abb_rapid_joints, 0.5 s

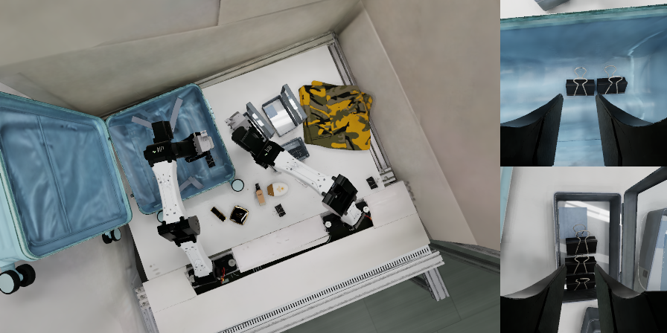R joints 35 125 104 -31 18 9, 469 -35 92, 65 9 -75, 29 -94 15, 35. L joints -8 142 142 -81 42 85, 486 154 116, 1 -68 -74, -99 7 -8, 39. Camera 278 28 1061, 7 -3 -100, -36 -93 0
T_ROB_R: MoveAbsJ [35.1,125.3,104.1,-30.7,17.6,8.7], vmax, fine, tool0;
T_ROB_R: g_MoveTo 34.7;
T_ROB_L: MoveAbsJ [-7.8,142.3,141.6,-81.3,42.1,84.7], vmax, fine, tool0;
T_ROB_L: g_MoveTo 39.2;

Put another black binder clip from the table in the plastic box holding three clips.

T_ROB_R: MoveAbsJ [41.9,94.4,67.8,-20.5,-0.4,-12.2], vmax, fine, tool0;
T_ROB_R: g_MoveTo 55.5;
T_ROB_L: g_MoveTo 40.1;
